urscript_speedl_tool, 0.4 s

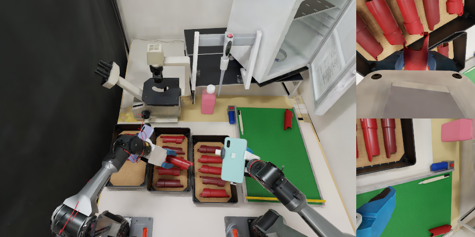R 252 838 363, -5 80 60, 12 -59 80, 48. L -44 872 370, 41 88 26, 33 -40 85, 33. Camera 1007, -2 83 56, 100 2 0

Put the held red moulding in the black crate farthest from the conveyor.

speedl(in_tool([-0.091, 0.056, 0.036, 0.13, -0.23, -0.41]), a=5) # right
rq_move(157) # right
speedl(in_tool([0.110, -0.042, -0.040, -0.03, 0.16, -0.12]), a=5) # left
rq_move(203) # left
